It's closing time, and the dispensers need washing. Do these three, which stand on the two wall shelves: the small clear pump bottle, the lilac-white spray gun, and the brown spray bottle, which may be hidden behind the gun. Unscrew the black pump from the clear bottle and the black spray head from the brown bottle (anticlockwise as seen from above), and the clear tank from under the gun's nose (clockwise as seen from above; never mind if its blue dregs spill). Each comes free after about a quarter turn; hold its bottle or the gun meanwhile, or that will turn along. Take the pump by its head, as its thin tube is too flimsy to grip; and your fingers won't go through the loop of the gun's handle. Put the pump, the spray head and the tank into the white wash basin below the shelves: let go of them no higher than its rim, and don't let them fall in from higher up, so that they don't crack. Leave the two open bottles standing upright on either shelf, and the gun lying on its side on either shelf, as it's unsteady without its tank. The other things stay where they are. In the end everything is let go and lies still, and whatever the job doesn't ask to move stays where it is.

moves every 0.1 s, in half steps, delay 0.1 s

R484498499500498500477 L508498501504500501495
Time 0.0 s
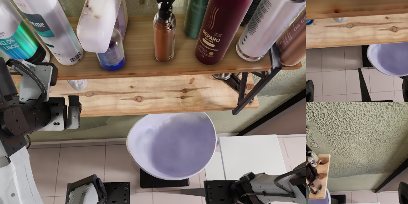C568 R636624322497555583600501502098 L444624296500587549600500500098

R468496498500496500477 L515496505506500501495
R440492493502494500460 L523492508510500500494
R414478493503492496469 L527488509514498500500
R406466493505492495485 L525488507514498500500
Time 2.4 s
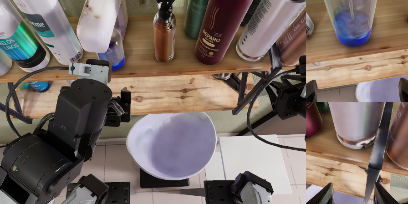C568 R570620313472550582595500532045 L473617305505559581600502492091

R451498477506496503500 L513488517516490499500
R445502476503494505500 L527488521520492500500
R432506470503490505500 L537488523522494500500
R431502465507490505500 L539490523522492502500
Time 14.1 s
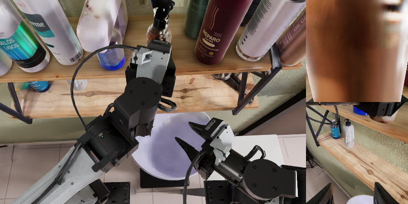C568 R517625282429529564567500574045 L503608324524513596597500476047

L486530428504518501490
L489538435504520499490
R498502500 L491552448504520501490
R496502499500498500500 L496566455502522502490
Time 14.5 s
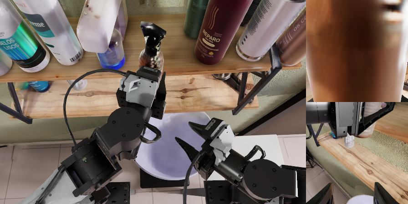C568 R517625282429529564567500574045 L500615313531512594595499469047

L506544468502518500490
R496504499 L512540470502518498490
R496504497500496498500 L514548470504520499490
R496504499 L512570466502522500490
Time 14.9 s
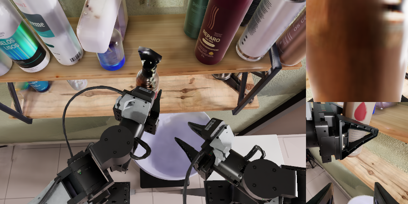C568 R516625281428529563566500575045 L498625308538513592592500462047

L511548473502518500490
R498504502502496498500 L517544471502520500490
R496504501502494500500 L522546465504522499490
R494506501500492500500 L526566458502524502490
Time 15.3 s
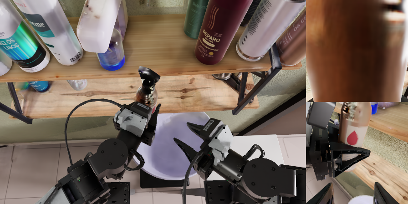C568 R516626281427529562565500576045 L498635303545512588589499455047

R494502499500494500500 L522546469502518502490
R492502497500492498500 L521536471502516500490
R492502497500492498500 L519530471504516499490
R494504499500494498500 L518536469502516498490
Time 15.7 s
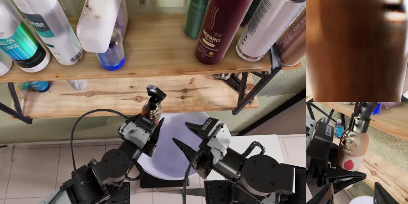C568 R515626282425529560563500578045 L502645298553514584584500446047

R492504499 L515530474502512498490
R494504499500496500500 L514520480502510498490
R496504501 L508508487502506498490
R496504501 L506504491
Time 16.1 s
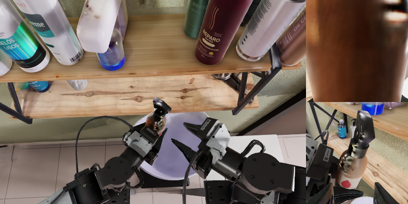C568 R514626281424528558561501579045 L504652293559516579580501440047

R496502501500498498500 L506502491503502496490
R495502503 L504506491503502496490
R495502503 L503506492503502496490
R495502503500498498500 L503504492503502494490
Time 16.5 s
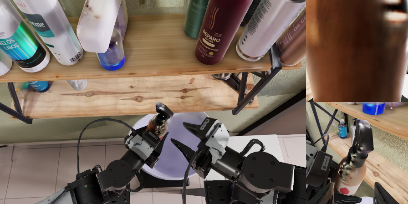C568 R514627281423528558560501580045 L505654291561516578579502438047

R495504503 L503500494
R493504503500496498500 L501496496
R491506503 L500492500
R491506503 L500492500
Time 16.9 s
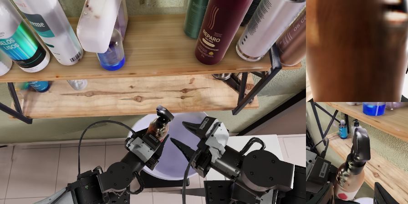C568 R513626282423528557560500580045 L505656290562516577578502437047

R494506501 L500492502
R496504501 L500492500
R498504502 L500494500
R500502502 L500496500
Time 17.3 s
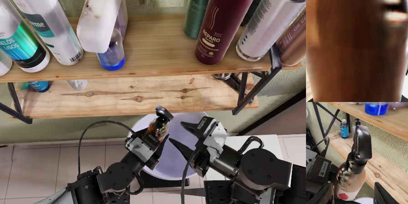C568 R513627282422528556559500581045 L505655290562514577578501438047

hold
hold
hold
hold
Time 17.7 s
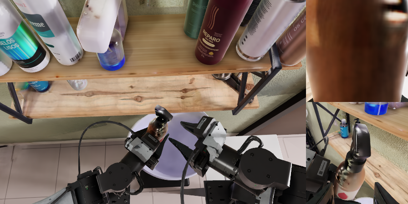C568 R513627282423529556559500581045 L505655291562514578578501438047

hold
R493502505495500505500
R488504510488500508500
R477512516477498514500
R466516518468496521500
R472514507473496517500
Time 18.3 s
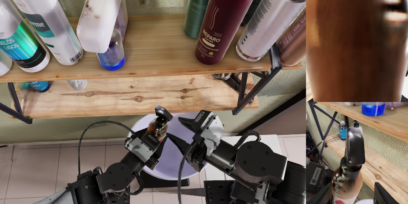C568 R511627286422528557560506580045 L505655290562514578578501438047

R473514501477494512500
R475508502486496512500
R476508508488498510500
R481514507489498506500
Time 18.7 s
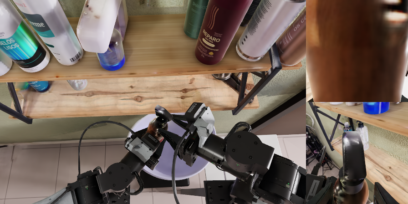C568 R506629288420528553558516580045 L505655290562514578578501438047

R485510505491500504500
R487506504493500505500
R487504506495500503500
R487504506
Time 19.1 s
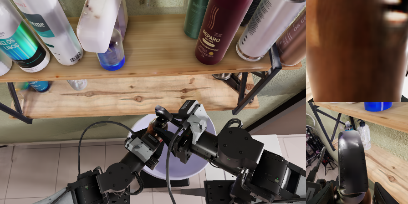C568 R503631289419528552558519580045 L505655290562514578578501438047

R489506506
R493502503
hold
hold
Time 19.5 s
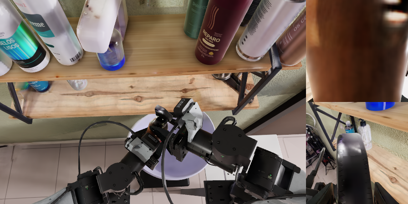C568 R501632290419529551557519580045 L505655291562514578578501438047

hold
R500500500495502503460
R500500500495502503460
R502500500498502502460
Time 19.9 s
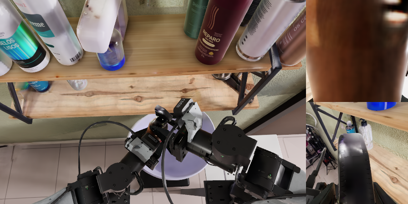C568 R501632290419528551557520580041 L505655290562514578578501438047

R502500500498502502460
R500502500498502502460
L500500500500502500514
L500500500500502502511
L500498500500500502510
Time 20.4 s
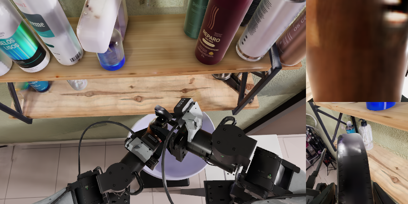C568 R501632290419529551557521579040 L505654290562513578578500438053

R500492500
R502484500
R502484500
R502486498515498495490
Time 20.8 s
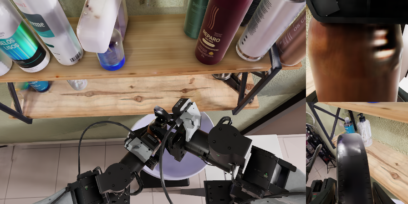C568 R501634290420531551558522578040 L505654290562513578578500438058

R502488498527498487490
R502490498534498480490
R502492498539496476490 L500496502
R502492500532498481490 L500496502
